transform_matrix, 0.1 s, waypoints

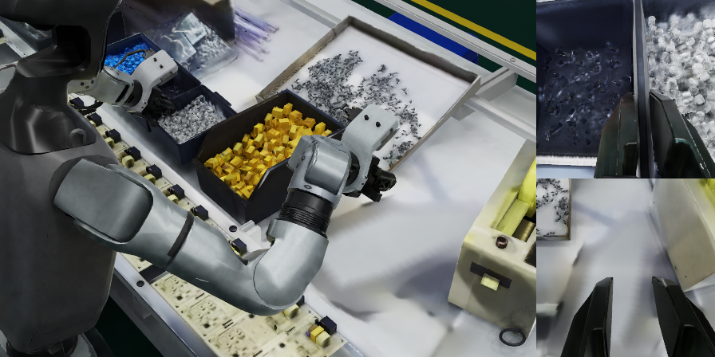R 392 -171 207, 79 3 -61, 3 -100 0, 27. L 333 303 83, 74 8 -67, -5 -98 -17, 10. Camera -210 -664 889, 47 58 -67, 78 -63 0
right matrix: 0.610 0.035 0.792 0.392 0.020 -0.999 0.029 -0.171 0.792 -0.002 -0.610 0.207; gripper: 0.027
left matrix: 0.672 -0.048 0.739 0.333 -0.159 -0.984 0.081 0.303 0.723 -0.172 -0.669 0.083; gripper: 0.010

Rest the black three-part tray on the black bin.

right matrix: 0.609 0.027 0.793 0.392 0.020 -1.000 0.019 -0.171 0.793 0.004 -0.609 0.207; gripper: 0.028
left matrix: 0.660 -0.048 0.750 0.339 -0.153 -0.986 0.071 0.307 0.735 -0.161 -0.658 0.107; gripper: 0.000
